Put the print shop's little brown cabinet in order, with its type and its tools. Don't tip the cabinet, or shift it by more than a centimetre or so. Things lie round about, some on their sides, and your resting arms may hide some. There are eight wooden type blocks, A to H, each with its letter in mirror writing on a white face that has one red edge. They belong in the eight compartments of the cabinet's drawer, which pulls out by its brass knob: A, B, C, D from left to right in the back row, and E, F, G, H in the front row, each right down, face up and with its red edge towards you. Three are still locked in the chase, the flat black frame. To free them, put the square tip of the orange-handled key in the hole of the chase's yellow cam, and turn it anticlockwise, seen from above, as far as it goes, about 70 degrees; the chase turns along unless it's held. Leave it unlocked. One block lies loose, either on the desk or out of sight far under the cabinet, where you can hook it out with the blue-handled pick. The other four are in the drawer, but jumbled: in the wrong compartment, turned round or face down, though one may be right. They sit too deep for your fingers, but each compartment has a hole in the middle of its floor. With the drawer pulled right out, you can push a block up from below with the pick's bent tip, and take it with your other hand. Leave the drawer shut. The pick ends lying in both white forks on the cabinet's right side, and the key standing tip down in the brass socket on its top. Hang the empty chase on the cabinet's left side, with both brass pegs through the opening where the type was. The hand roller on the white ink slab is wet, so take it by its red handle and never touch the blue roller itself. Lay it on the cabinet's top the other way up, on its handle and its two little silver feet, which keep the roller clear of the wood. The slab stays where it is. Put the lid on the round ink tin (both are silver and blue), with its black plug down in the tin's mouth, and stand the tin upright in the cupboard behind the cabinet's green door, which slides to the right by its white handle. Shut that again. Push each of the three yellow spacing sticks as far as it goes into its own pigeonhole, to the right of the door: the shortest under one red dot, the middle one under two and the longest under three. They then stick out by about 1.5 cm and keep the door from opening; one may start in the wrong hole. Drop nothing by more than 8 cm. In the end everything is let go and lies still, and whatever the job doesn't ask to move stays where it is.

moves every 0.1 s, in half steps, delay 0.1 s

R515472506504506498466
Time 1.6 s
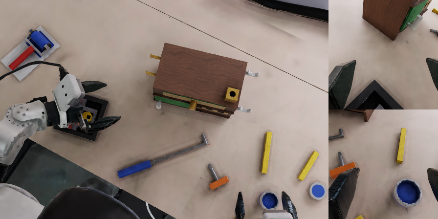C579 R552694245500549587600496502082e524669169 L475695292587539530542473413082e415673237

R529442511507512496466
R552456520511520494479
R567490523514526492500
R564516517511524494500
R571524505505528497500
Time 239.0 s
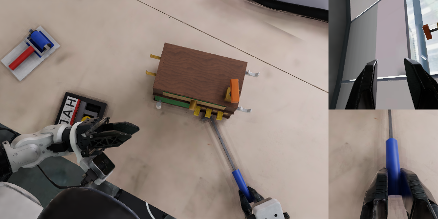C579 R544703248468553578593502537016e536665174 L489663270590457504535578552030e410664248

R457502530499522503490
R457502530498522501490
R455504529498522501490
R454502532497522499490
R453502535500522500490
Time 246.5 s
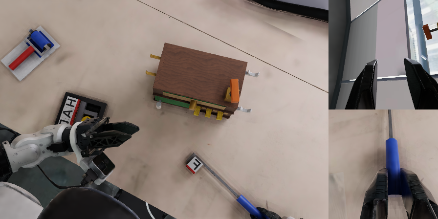C579 R550704236438553558569503572016e545663183 L489663270590457504535578552030e410664248

R525498487500500500490
R527496487499500498490
R527496487499500498490
R520498491
R517498493e508490507
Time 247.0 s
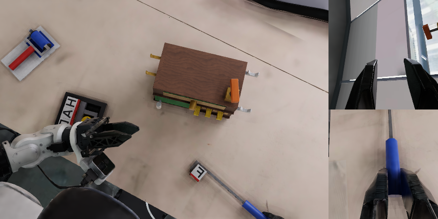C579 R553704233435553555566503575016e547662186 L489663270590457504535578552030e410664248

R513496495e507488501
R512496498502506499490
R514494501502506499490
R516494500501506497490
R513494500502506499490
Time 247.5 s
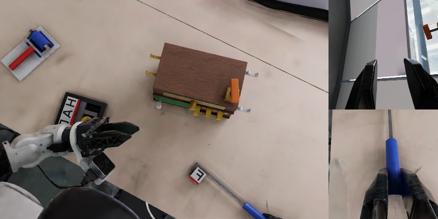C579 R554704233435553555566503575016e548661187 L489663270590457504535578552030e410664248

R509496500
R504498500
hold
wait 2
R499498503
R499496507
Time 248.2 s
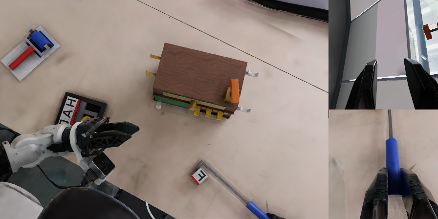C579 R555703233436552557568503574016e548661187 L489663270590457504535578552030e410664248

R500486509
R503476510
R505464509
R506456511e515458490
R501448515508516502490e510446472
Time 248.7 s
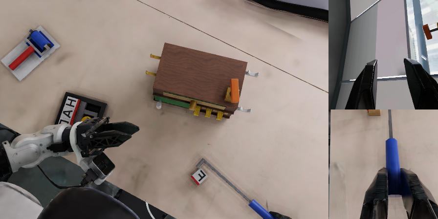C579 R556699234436553556567503574016e549657185 L489663270590457504535578552030e410664248

R493444517514528508490
R482446521520536512490
R489440529525538509490
R490442528526538506490
R493442529528538505490
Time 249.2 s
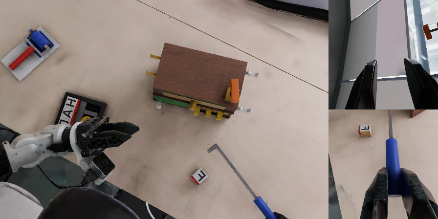C579 R555689235449547572582502557016e548645176 L489663270590457504535578552030e410664248

R493444529527538503490
R497444527527538503490
R501446527523538505490
R507448526523538505490
R516454525519538510490
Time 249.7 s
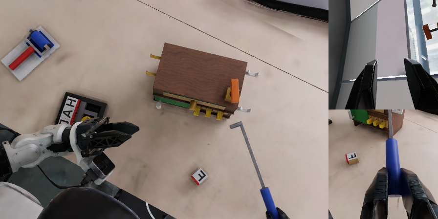C579 R553680238471534589595500531016e544637170 L489663270590457504535578552030e410664248

R524456523517540511490
R540466524510540515490
R554474523505540518490
R570486528498538522490
R575492529495536523490
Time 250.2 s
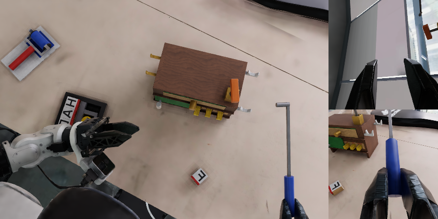C579 R560674244495525597600509503016e543635169 L489663270590457504535578552030e410664248

R550492537492538518490
R522492540490542510490
R474486544491536500490
R446480543493528492490
R438480536496522489490e509500513
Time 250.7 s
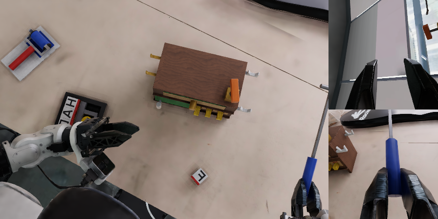C579 R564673253522534592594517472016e547631175 L489663270590457504535578552030e410664248

R432482537494514485490e521496534
R432490537491512487490
R431500533488510491490
R441516530484504495490
R444548524474498503490
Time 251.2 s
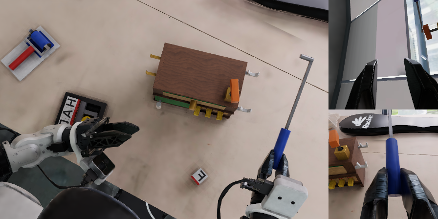C579 R551665264531531590593507465016e552632184 L489663270590457504535578552030e410664248

R447556524468488499490
R467540516477490499490
R480534513483492498490
R489530513490494499490
R487524518493494499490
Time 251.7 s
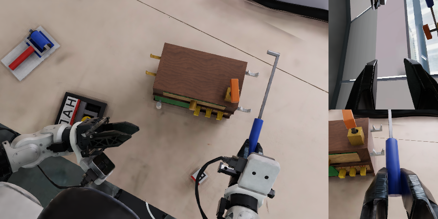C579 R542673269525545586595504470016e554646190 L489663270590457504535578552030e410664248

R493518515496494497490
R494510515498494496490
R493510513
R493506517501496497490
R495504516501496497490
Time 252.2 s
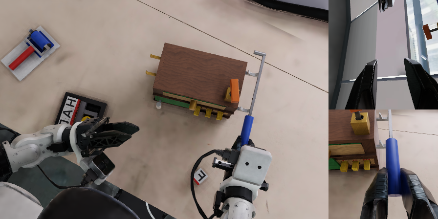C579 R540679271521550584596503474016e555650193 L489663270590457504535578552030e410664248

R497502515
R497500511
R499496510
R502490508505498497490
R500490509505498497490
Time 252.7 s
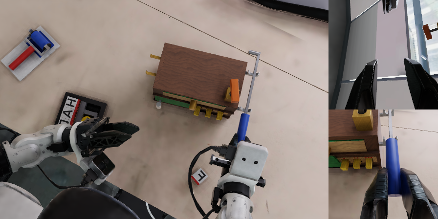C579 R539680272520552583597503475016e555652195 L489663270590457504535578552030e410664248

R500488509505498497490
R502488508505500497490
R501490506505500497490
R500492504
R499494503
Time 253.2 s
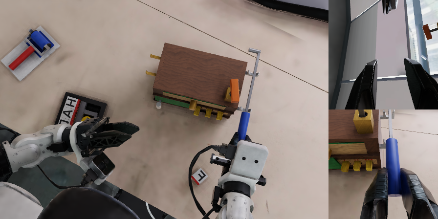C579 R539679273520550584597502475016e555652195 L489663270590457504535578552030e410664248

hold
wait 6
R500506500
R500512500
R502516499
R503522496
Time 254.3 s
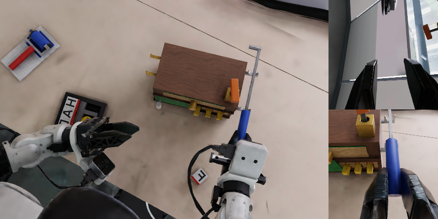C579 R539679273520548585597502476016e554652195 L489663270590457504535578552030e410664248

R503522496
R501522497
R501522497
R501520497
R501516497
